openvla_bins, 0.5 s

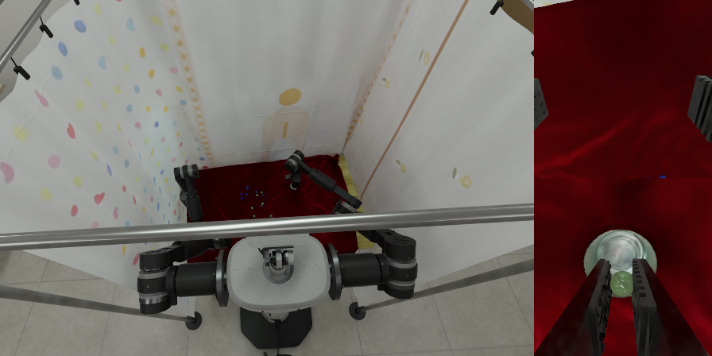R 162 29 1561, 1 50 86, 4 -86 50, 12. L -403 118 1456, 2 49 87, -1 -87 49, 80. Camera 1429, -2 -50 -86

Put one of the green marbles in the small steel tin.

127 132 132 128 128 128 21 128 128 128 128 128 128 255
